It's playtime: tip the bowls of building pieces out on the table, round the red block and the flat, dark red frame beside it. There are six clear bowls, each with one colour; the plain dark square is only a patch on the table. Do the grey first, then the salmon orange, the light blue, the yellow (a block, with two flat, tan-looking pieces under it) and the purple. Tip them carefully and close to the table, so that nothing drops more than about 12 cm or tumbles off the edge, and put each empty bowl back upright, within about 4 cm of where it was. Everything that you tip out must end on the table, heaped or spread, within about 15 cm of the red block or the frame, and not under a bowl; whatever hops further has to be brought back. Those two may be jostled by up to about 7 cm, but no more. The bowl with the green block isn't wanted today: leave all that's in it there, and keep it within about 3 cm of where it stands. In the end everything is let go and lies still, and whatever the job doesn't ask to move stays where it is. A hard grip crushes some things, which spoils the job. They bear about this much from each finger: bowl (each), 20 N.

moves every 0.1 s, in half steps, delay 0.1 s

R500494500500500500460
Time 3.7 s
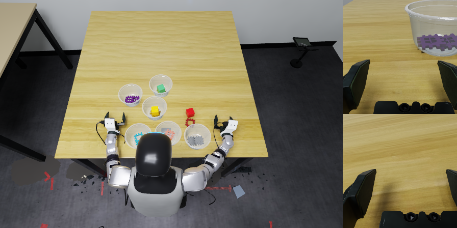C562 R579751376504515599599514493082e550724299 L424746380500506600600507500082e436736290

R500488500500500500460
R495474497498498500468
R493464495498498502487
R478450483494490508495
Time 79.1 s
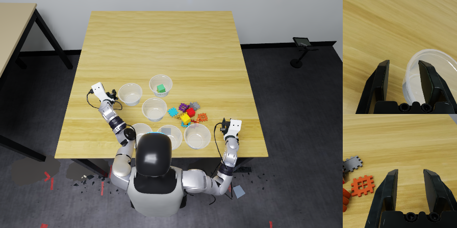C562 R576725360510527596599501489030e556727276 L420723401491546588592469525035e451708326

hold
hold
hold
hold
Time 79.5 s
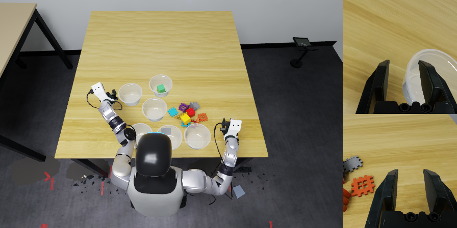C562 R576725360510527596599501489030e556727276 L420724401491546588592469525035e451708326

done
